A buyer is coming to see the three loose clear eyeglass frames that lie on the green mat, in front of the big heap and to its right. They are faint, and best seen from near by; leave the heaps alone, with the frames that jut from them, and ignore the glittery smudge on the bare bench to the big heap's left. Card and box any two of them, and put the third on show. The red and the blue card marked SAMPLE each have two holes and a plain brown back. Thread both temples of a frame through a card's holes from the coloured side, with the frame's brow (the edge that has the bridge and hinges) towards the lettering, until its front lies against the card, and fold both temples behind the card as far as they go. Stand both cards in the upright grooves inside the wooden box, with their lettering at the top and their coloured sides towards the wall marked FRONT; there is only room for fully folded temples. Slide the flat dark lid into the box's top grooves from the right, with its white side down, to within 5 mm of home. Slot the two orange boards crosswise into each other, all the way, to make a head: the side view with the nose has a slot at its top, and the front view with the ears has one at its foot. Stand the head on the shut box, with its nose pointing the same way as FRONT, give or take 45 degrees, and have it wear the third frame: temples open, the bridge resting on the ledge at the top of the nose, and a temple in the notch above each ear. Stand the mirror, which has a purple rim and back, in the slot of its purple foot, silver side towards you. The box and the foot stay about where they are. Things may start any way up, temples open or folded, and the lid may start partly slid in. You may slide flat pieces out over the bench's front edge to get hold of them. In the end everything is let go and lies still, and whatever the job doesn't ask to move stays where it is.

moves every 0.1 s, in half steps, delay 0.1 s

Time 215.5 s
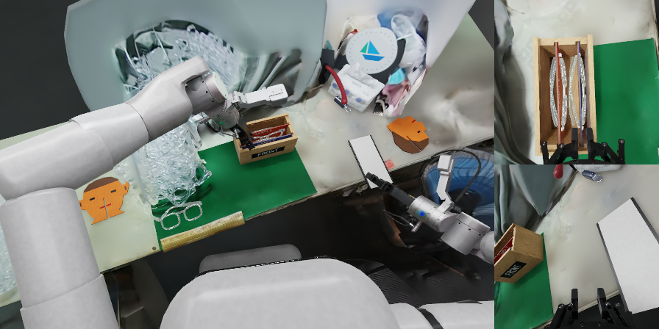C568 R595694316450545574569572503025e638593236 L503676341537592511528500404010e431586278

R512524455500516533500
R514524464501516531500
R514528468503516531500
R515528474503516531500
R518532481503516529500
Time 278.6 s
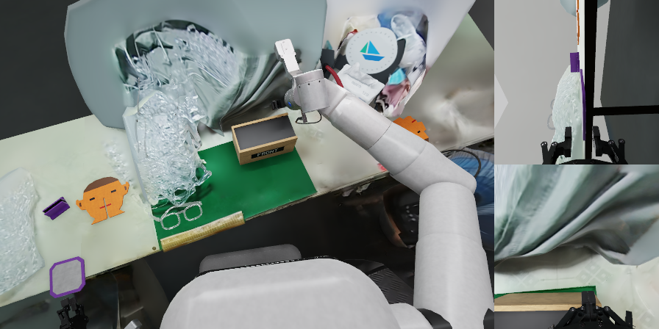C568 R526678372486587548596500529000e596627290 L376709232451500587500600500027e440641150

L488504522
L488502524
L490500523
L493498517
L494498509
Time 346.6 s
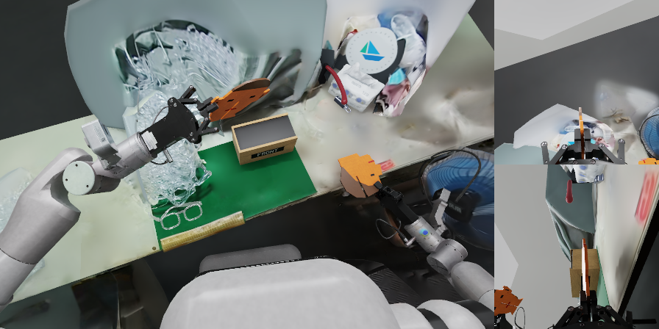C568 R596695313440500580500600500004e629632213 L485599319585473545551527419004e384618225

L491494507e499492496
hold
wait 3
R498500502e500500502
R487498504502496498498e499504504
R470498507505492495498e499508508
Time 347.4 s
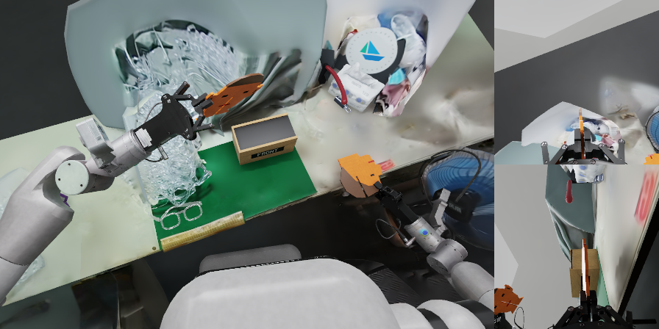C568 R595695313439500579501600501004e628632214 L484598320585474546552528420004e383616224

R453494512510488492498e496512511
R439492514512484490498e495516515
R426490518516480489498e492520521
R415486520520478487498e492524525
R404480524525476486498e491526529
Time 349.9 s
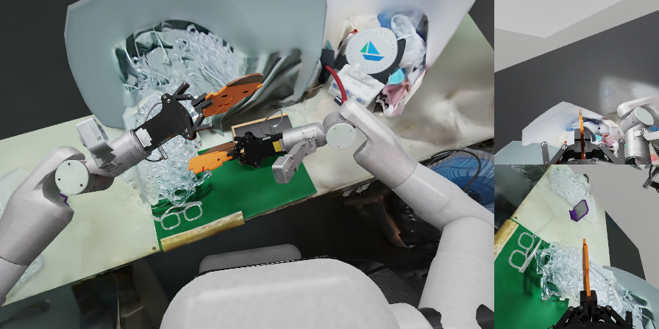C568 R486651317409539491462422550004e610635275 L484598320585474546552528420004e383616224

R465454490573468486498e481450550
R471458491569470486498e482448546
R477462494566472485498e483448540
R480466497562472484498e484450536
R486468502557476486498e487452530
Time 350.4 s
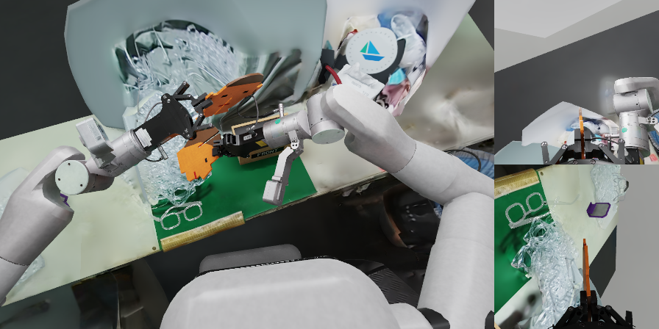C568 R480644315417556497445418486004e606623285 L484598320585474546552528420004e383616224

R487472502553478487498e488454524
R492476501547480488498e490458521
R493478503539484488498e491462517
R495480503532488489498e492468513
R497484504526490492498e494474509
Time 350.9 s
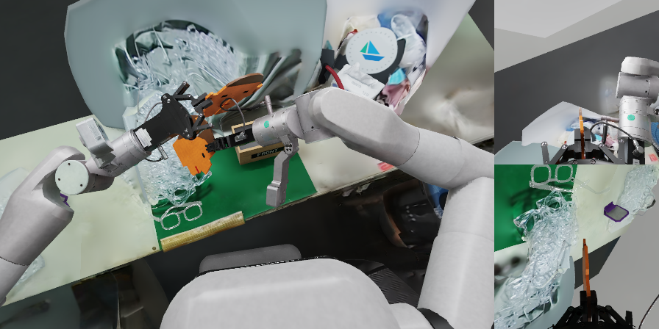C568 R478639316424564509441437449004e603614290 L483598320585474546552528420004e383616224

R498488502519492493498e497480508
R500492502511496496498e497488504
R498496500e500494502
hold
hold
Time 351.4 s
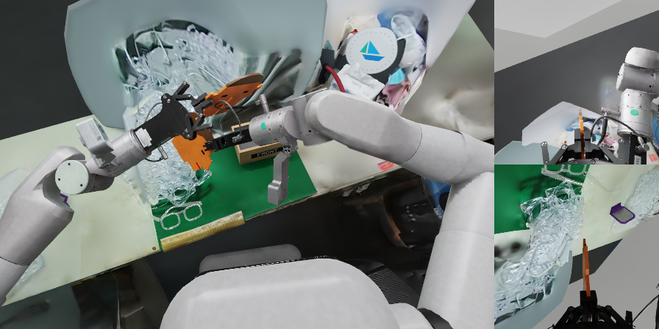C568 R478638316425566512441443442004e602611291 L483598320585474546552528420004e383616223

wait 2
L491504492501500496498
L482508487
L482512487499500496498
L487510492
L493514495
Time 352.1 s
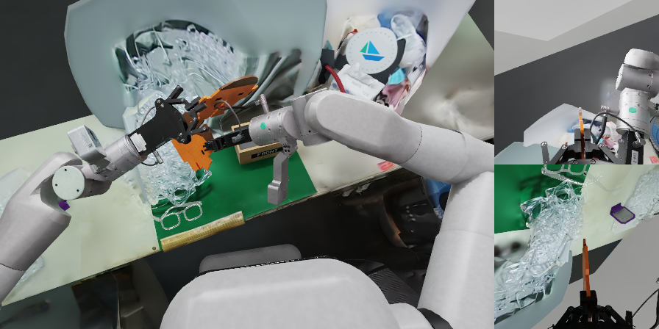C568 R478637316425565512441444442004e602611291 L480599318584471546553527420004e383616221

L490514496
L490514496
L490514498
L490516498
L490516498
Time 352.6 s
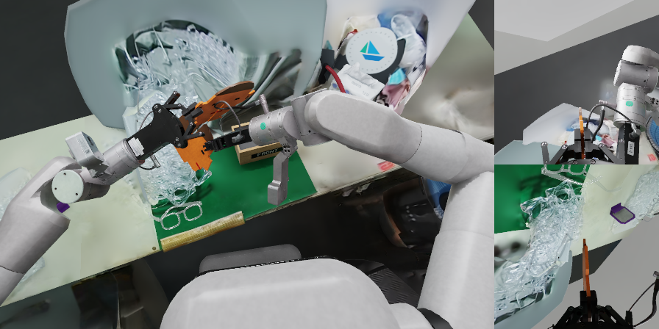C568 R478637316425565512441444442004e602611291 L478602317584471546553527420004e383615220

L490514496
L489516496
L487518496
L486520498
L488518498
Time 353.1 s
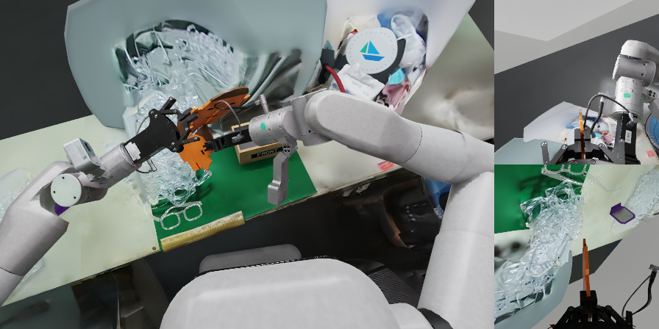C568 R478637316425565512441444442004e602611291 L475606317584471546553527420004e382615218

L492512499
L494510497
L492510497
L492514497
L492512499
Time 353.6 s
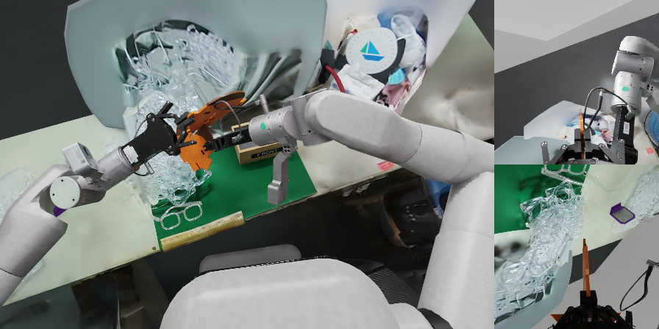C568 R478637316425565512441444442004e602611291 L474608316584471546553527420004e382615217

L492510497
L492510497
L494510499
L496508499
L496508497
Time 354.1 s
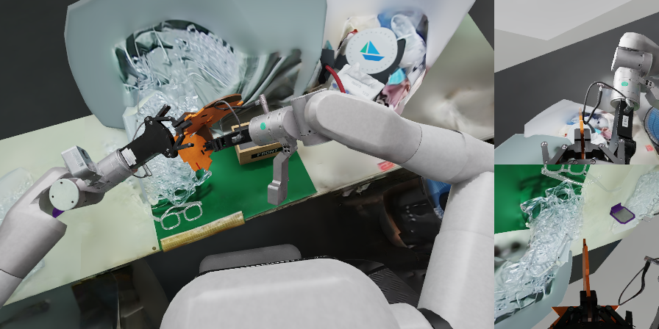C568 R478637316425565512441444442004e602611291 L472610316584471546554527420004e382615216

L494508497
L492510497
L492510497
L492510499
L494510499
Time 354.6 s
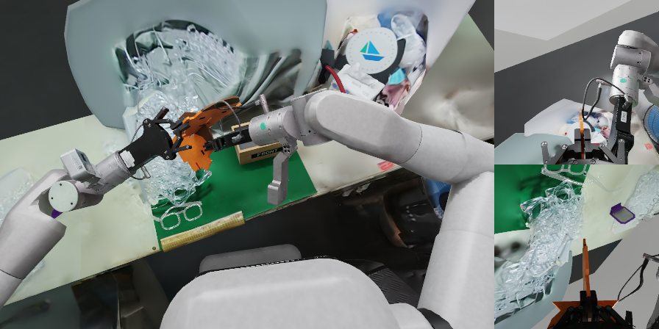C568 R478637316425565512441444442004e602611291 L471612316584471546553527420004e382615216

L496508499
L498504498
hold
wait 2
L497502495
L493504493
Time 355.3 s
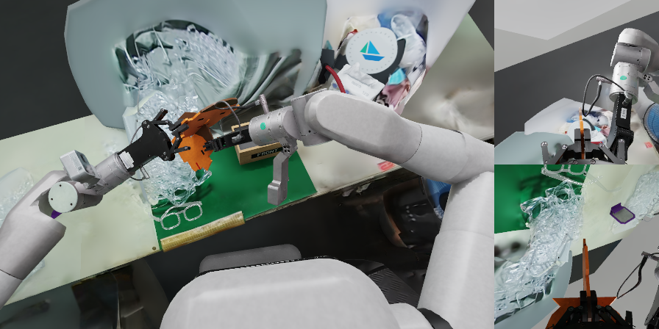C568 R478637316425565512441444442004e602611291 L470613315584471546553527420004e382615216

L491508494
L490512496
L490514498
L490514498
L490514498
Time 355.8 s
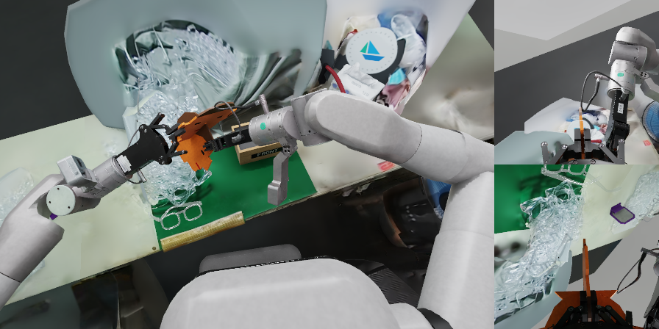C568 R478637316425565512442444442004e602611291 L468615314584471546553527420004e382614215

L490514500
L486518498
L482522497
L486520498
L488518498
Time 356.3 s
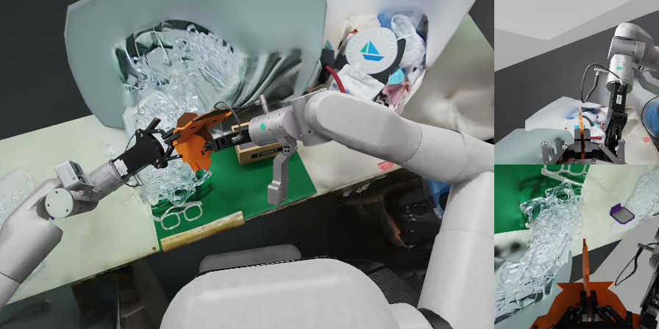C568 R478637316425565511442444442004e602611291 L465619314584471546553527420004e382615214

L488518498
L486520498
L488518498
L492512499
L492512499
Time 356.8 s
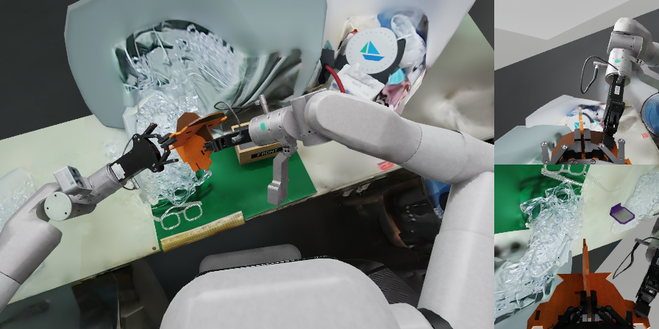C568 R478637316425566512442444442004e602611291 L462622313584471546553527420004e382615214

L492512497
L492514499
L492512499
L492510499
L494510499
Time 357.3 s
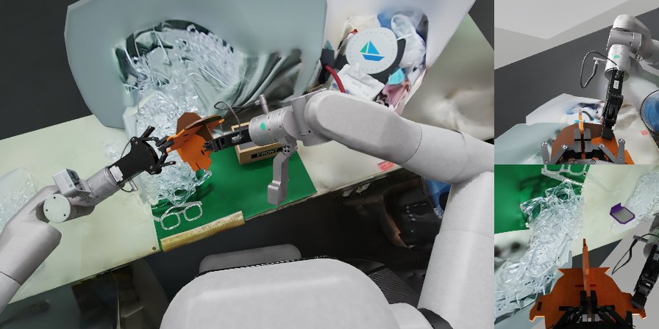C568 R478637316425566512442444442004e602611291 L460625313584471546553527420004e382615213

L496508499
L496508499
L494508497
L494510497
L494510499
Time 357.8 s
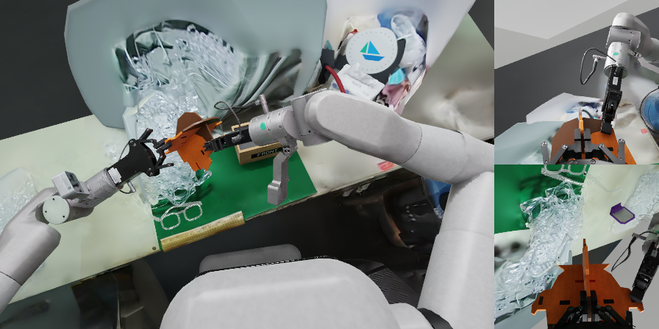C568 R478637316425565512442444442004e602611291 L459627312584471546554527420004e382615213

L496508499
L496508499
L496508497
L496510499
L498506500
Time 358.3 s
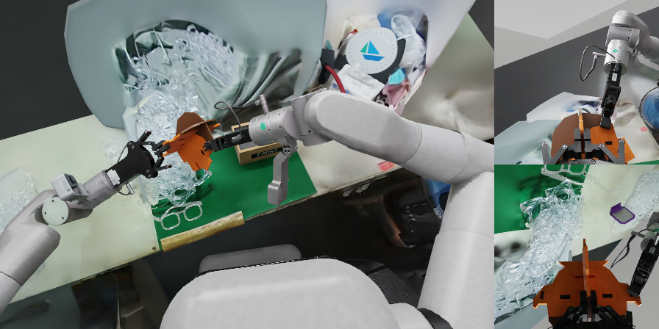C568 R478637316425565512442444442004e602611291 L457628312584471546553527420004e382615213

hold
hold
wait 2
L500500500500500500518
L500500500500500500518
L500500500500500500514
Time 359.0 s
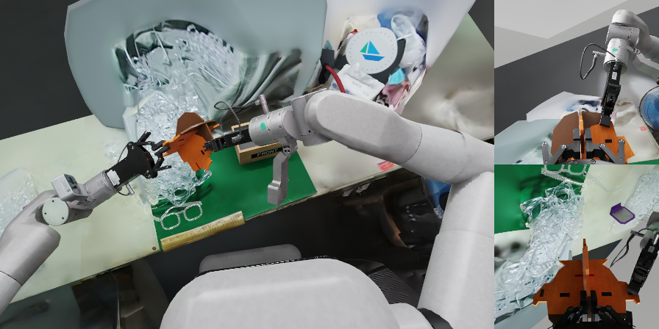C568 R478637316425565512442444442004e602611291 L457629312584471546553527420017e382616213

L500500500
L500500500
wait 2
L493504495
L485506491
L479508490
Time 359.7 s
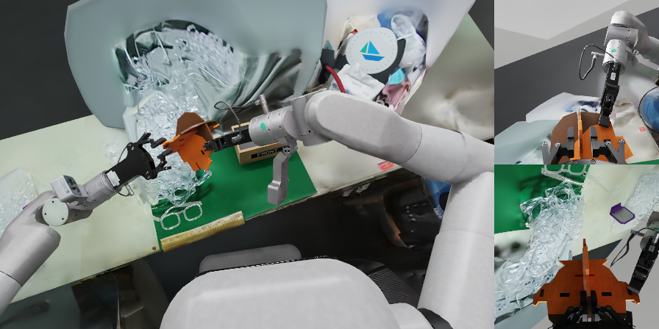C568 R478637316425565512442444442004e602611291 L456629311584471546553527420020e382615213

L481506493
L483506493
L485506493
L487506496
L489506496
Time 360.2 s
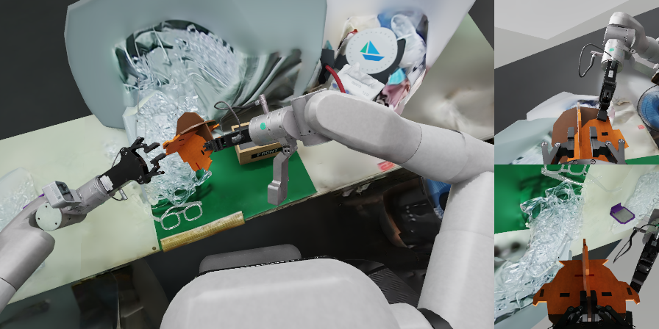C568 R478637316425565512442444442004e602611291 L453630309584471546553527420020e382614211

L489504496
L487504496
L487504496
L489504496
L490504496
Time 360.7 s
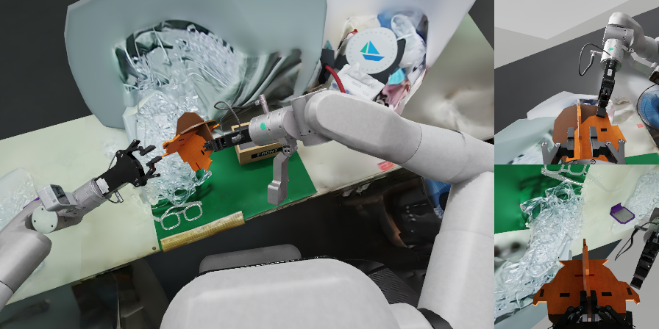C568 R478637316425565512442444442004e602611291 L451631308584471546553527420020e382613211

L489504496
L489504496
L489504496
L489504496
L489504496
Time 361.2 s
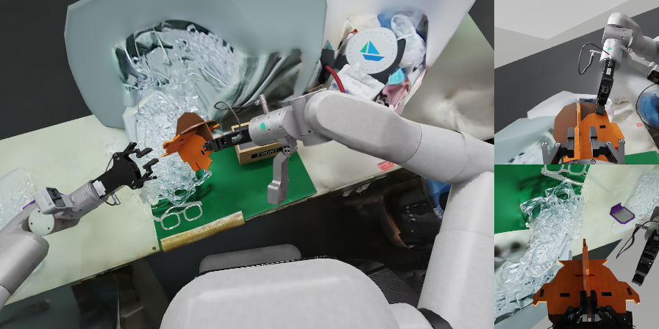C568 R478637316425565512442444442004e602611291 L449632307584471546553527420020e382613210

L489504496
L492502499
L496502501
hold
hold
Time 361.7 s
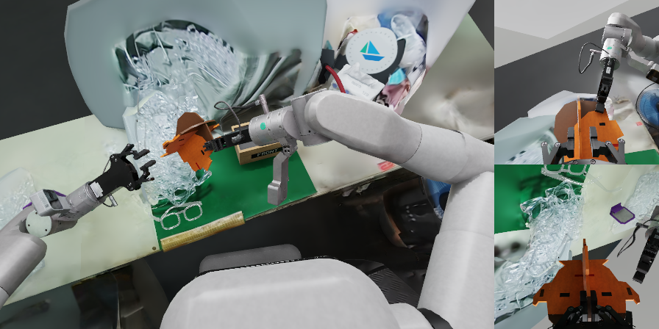C568 R478637316425565512442444442004e602610291 L447632306584471546553527420020e382613210

R509508506501500494498e500494500
R530530524501504480498e497480504
R561552545503508462498e495462507
R592560565505512448498e492448509
R614548579508516443498e492438509
R626530583510516441498e491434507
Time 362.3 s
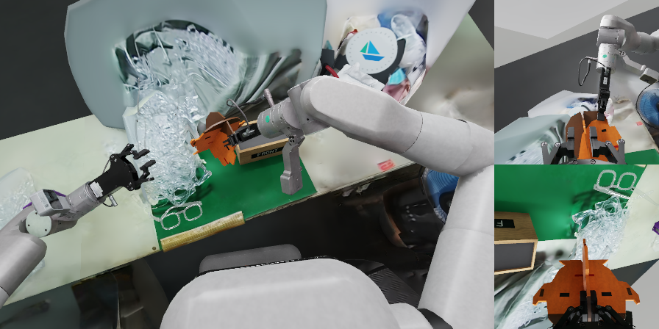C568 R497650328454587519421470446004e601602292 L447632306584471546553527420020e382613210

R624510579511514447498e491436503
R605494563509512459498e494448499
R566488540506508475498e496466499
R525492519504502489498e496484501
R504498503
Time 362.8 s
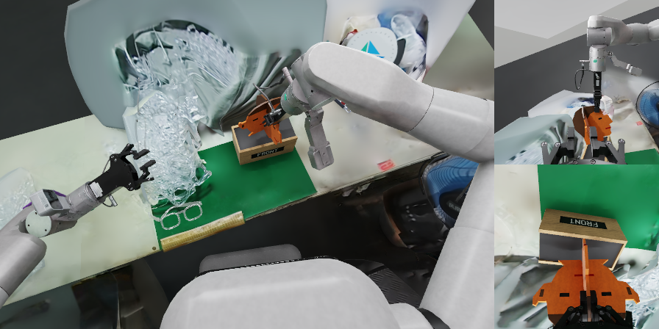C568 R519651341485595527412500453004e600592293 L447632306584471546553527420020e382613210

hold
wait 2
R496516501
R495528503
R496532501
R498524500e498476498
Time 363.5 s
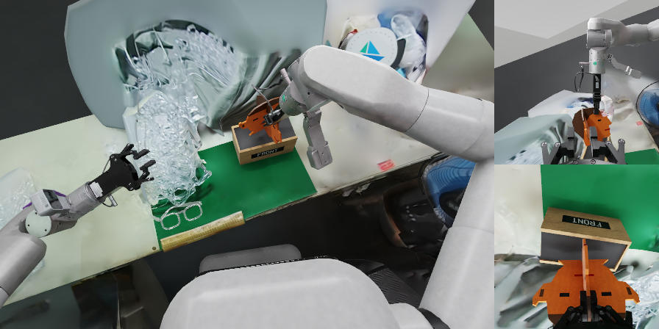C568 R518654342485595528412500452004e600592293 L447632306584471546553527420020e382613210

R498520500e498468498
R503510507
R499510504
R500510502
R500514500e500488498
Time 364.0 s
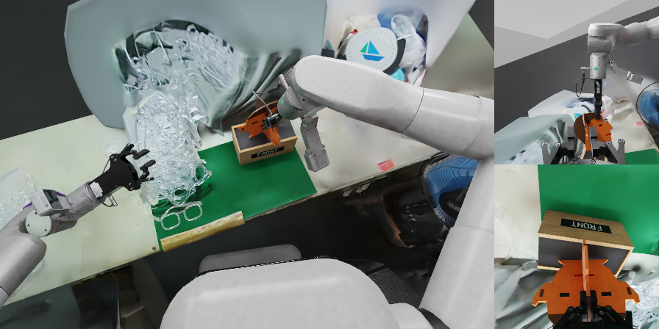C568 R518658342485595527412500452004e599589293 L447632306584471546553527420020e382613210

R500516500e498486498
R502510502
R500506500
R500504498
R500504498
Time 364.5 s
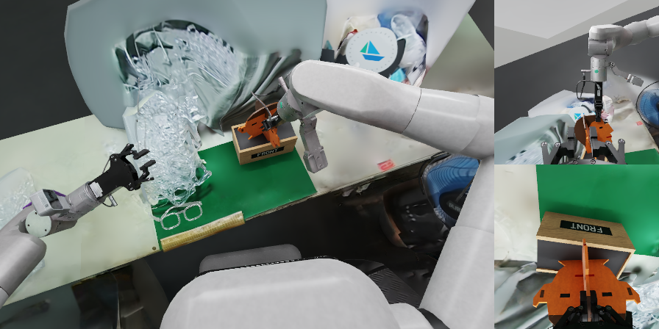C568 R517660342485595527412500452004e599588293 L447632306584471546553527420020e382613210

R500504498
R500504498
R500504498
R502504498
R502504498
R500504498
R502504498
R502504498
R502504498
R502504498
R502504498500500500514
R502504498500500500514
R502504500500500500511
R500498502
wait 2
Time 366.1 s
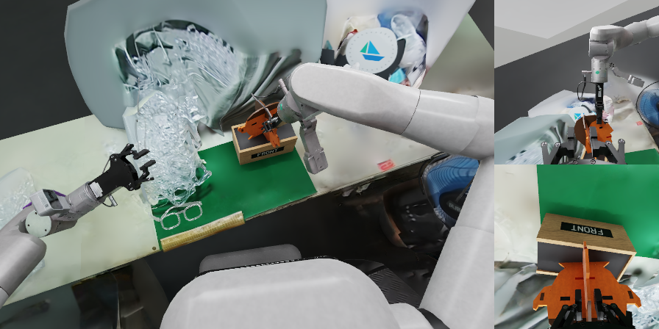C568 R518661342485595527412500452016e599587293 L447632306584471546553527420020e382613210

hold
R501480496500500502508
R506464491500500502508
R508434489502500500506
R509418485
R503440494e503452484
R502476502e499470492
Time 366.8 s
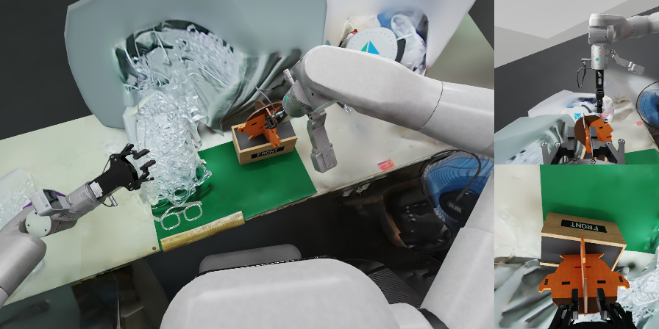C568 R519648339484595527412499452024e601582290 L447632306584471546553527420020e382612209

R504496503
hold
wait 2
L489522494495498507500e500488490
L454578474475494526500e498462465
L406632443452488544500e503432438
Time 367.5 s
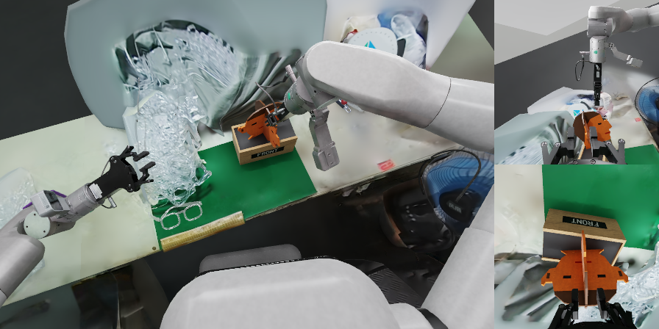C568 R519647339485595527412500452024e601580290 L444639304585482549552525419020e382609206

L369652412440484552500e510418421
L365634399443480545500e517426424
L402584420463484528500e516450446
L458532462484492511500e508480477
L491504492
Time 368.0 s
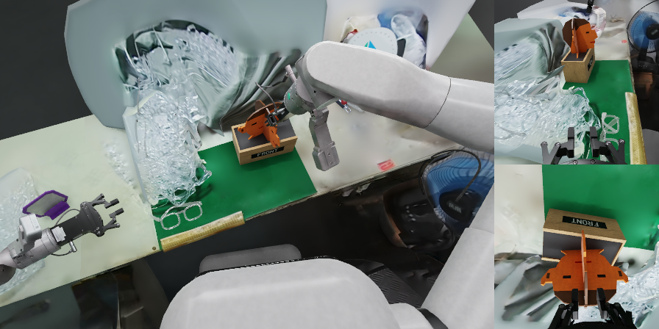C568 R519647339485595528412500452024e601579290 L419666286577529557557510418020e384596193

hold
hold
hold
L507510497496506501500e497506504
L514540488484514509500e496516511
L515572482472522520500e492528521
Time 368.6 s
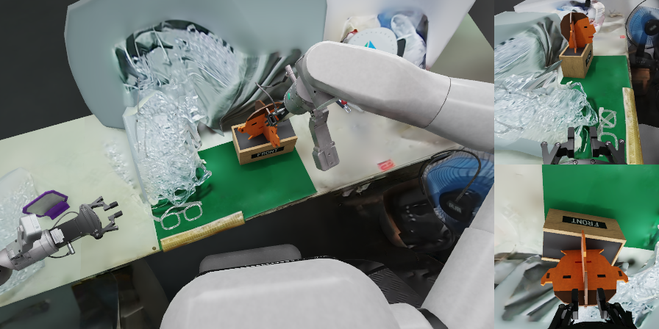C568 R519647339485595528412500452024e601579290 L420670285578535552553507415020e384597193

L509580481467526525500e491532527
L498566487470522523500e491530529
L495540495481514517500e494520521
L498514502495506507500e498508510
L502502502
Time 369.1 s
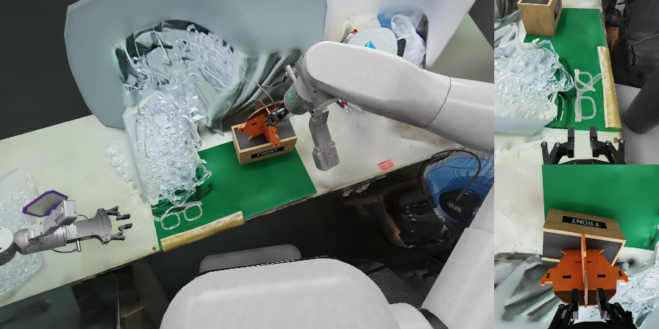C568 R519647339485595528412500452024e601579290 L420684281577557530539496408020e382602198

hold
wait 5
L509508506500500500505
L517514509500500498505
L523520510
L523520508
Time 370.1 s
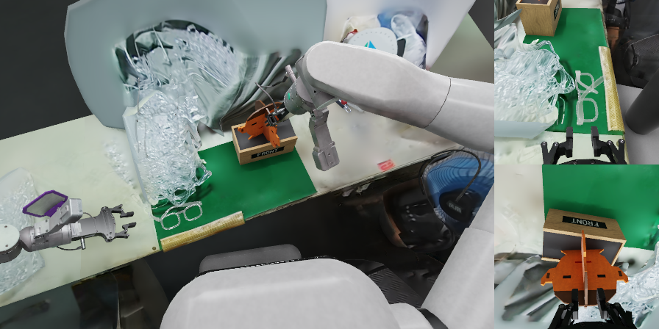C568 R519647339485595528412500452024e601579290 L423686283577556530539497408024e382603200

L523520508
L523518508
L525518508
L525518506
L525520506
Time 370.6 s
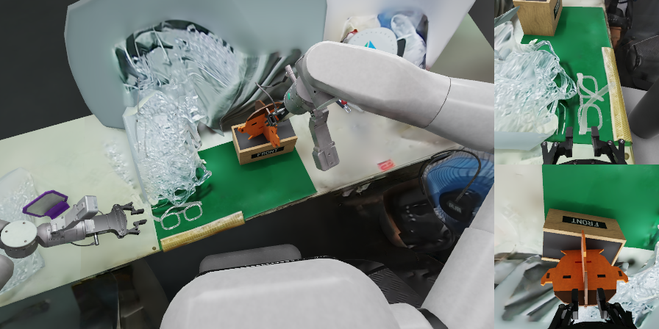C568 R519647339485595528412500452024e601579290 L428690286577556531539497408024e382606203

L518514503
L518512503
L519514505
L518512503
L512506500
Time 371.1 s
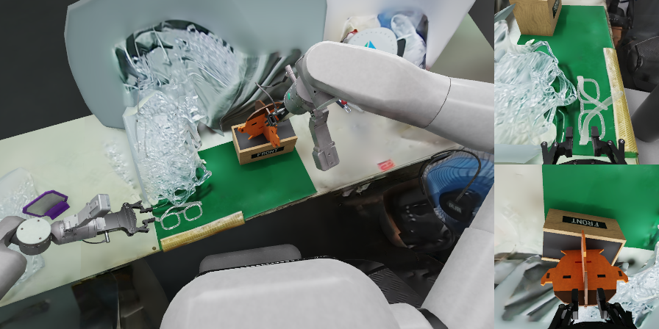C568 R519647339485595528412500452024e601579290 L433693287577556530539496408024e381607205

L506504499498500500476
L504502499498500500476
L502502498500500500486
L500500498500500500492
L500500498500500500492
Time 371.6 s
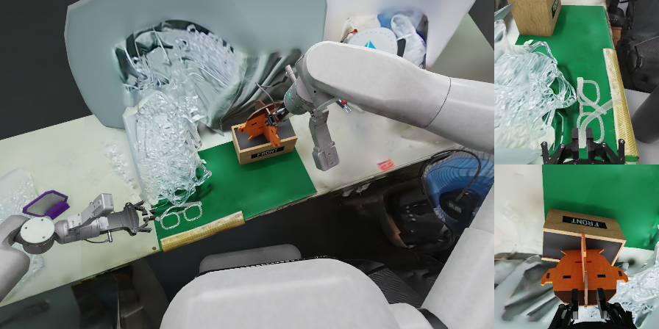C568 R519647339485595528412500452024e601579290 L433694287577556530539496408009e381608206

L500500498500500500492
L501490494
L501478492
L501480496
L500478498
L501472496
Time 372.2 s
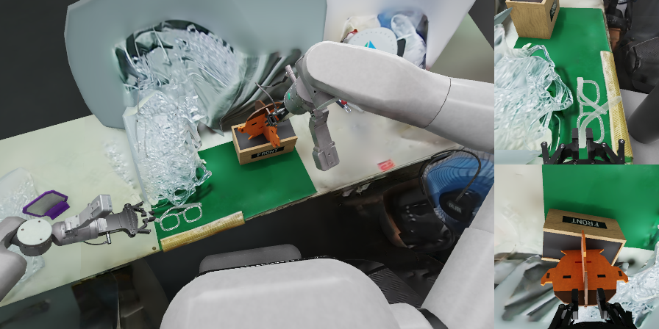C568 R519647339485595528412500452024e601579290 L434691286577556530539496408009e382606203

L501468496
L501468494
L503468494
L500476498
L500476498
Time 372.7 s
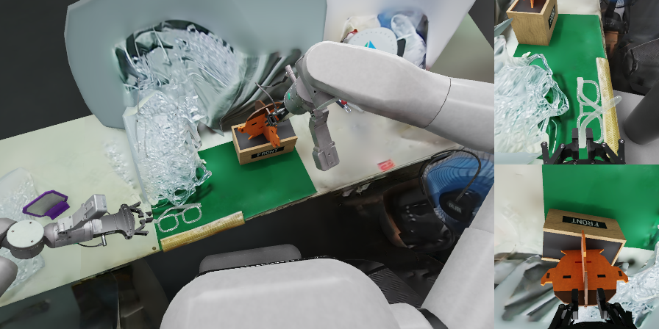C568 R519647339485595528412500452024e601579290 L434684284577556530539496408009e382602199

L501474494
L501468494
L501468494
L503468494
L503470494
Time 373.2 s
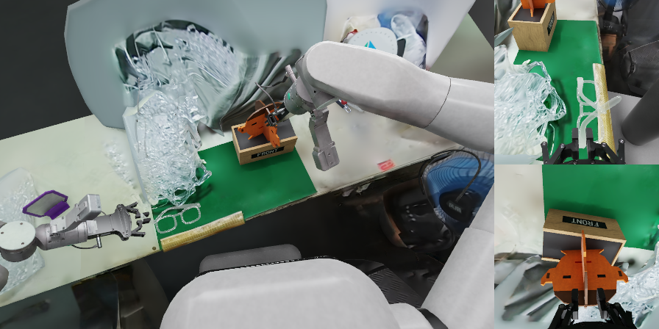C568 R519647339485595528412500452024e601579290 L435677282577556530539496408009e383600196

L500482498
L498492502
hold
hold
hold
R506506491496506501538 L501496504500498498492
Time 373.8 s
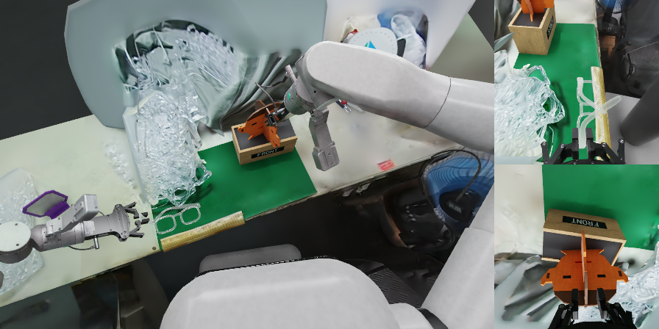C568 R519647339485595528412500452024e601579289 L435675282577556530539496408010e383599194

R511510482493514503538 L505494507499498496492
R518514479491518503527 L507492507
R520514479491516503508e511478486 L509492508498500498492
R515510486493512503500e506474487 L509494506
R516504489496512501500 L509494506499500496492
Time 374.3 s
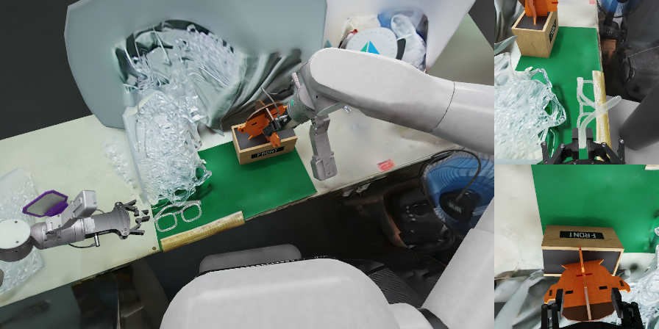C568 R522651334486596523407495463061e603578288 L436674283578554530540494408010e383599194

R515508484493514503500 L511492506
R518512479491516503500 L509492508498498498492
R518514479491518503500e511484486 L511490508499498496492
R515510484494512501500e506480487 L509494508
R515506486496512501500 L509494506498500498492
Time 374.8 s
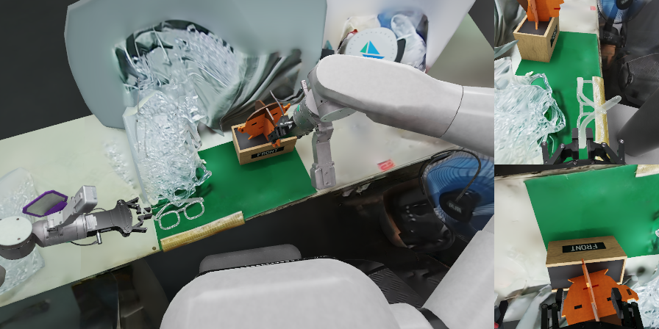C568 R526654329486597518403491476061e605576285 L438672284580552531541491409010e383600195

R513508482493516503500 L509492508498498498492
R518514479491516503500 L511492508499498496492
R518514479491516505500 L511492508
R513510484493512503500e506484487 L507494505
R515512482493512503500e504480487 L509492508501500496492
